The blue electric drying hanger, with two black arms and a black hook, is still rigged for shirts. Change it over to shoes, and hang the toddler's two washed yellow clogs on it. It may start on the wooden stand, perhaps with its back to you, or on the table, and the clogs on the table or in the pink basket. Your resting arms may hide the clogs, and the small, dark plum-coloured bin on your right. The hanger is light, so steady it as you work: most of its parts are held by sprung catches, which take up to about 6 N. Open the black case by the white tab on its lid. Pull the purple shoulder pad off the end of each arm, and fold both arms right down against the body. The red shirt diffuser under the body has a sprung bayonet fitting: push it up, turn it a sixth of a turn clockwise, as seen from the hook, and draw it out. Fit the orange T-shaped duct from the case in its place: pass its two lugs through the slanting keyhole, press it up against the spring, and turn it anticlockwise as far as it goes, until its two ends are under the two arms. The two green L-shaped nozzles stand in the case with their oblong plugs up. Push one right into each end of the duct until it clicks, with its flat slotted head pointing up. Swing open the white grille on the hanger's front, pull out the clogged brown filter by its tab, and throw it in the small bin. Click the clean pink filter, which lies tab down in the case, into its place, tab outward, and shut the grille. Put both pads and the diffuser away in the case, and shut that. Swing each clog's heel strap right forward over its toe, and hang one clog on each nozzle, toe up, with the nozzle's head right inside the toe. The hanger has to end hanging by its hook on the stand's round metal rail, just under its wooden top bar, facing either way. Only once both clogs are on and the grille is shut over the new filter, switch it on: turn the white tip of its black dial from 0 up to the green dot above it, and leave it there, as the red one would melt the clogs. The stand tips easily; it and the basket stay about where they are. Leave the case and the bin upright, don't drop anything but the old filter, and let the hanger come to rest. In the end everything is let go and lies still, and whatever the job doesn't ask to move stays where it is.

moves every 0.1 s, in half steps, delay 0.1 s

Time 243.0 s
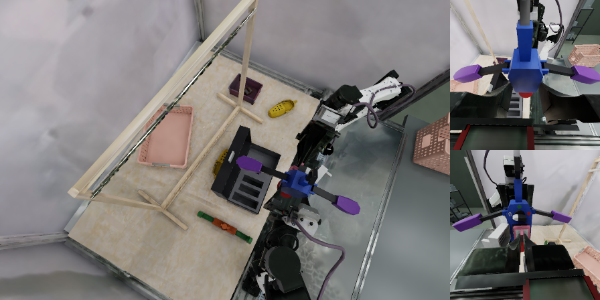C572 R547646289452477416413500549006 L540648274539508592592499461062

R503508497
R503508497
R502508499
R501508498
R501508498
R502506499
R500508500
R500506500
R501506498
R503506497
R503508495
R501508496
R500510492
R497512488
R496512485
R492514486503502497495
R489514489
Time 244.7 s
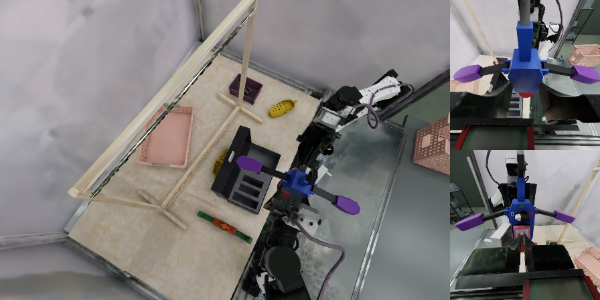C572 R548647287453477414412501548006 L540648274539508592592499461062

R488512493
R490510494
R491508496
R493508498
